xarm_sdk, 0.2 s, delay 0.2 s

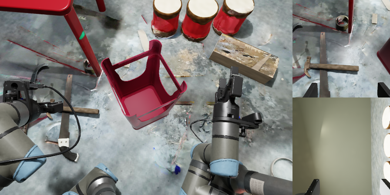R 447 -280 536, 98 -19 6, 6 -1 -100, 88. L 374 356 431, 48 -1 -87, -2 -100 0, 88. Camera 150 -4 1080, 36 0 -93, 0 -100 0
right.set_servo_cartesian([446.5, -279.8, 535.6, -86.6, 0.2, -100.8])
right.set_gripper_position(850)
left.set_servo_cartesian([374.1, 356.1, 431.3, -179.7, -29.0, -1.5])
left.set_gripper_position(850)

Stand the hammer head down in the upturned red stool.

right.set_servo_cartesian([445.3, -356.2, 535.7, -86.6, 0.2, -110.5])
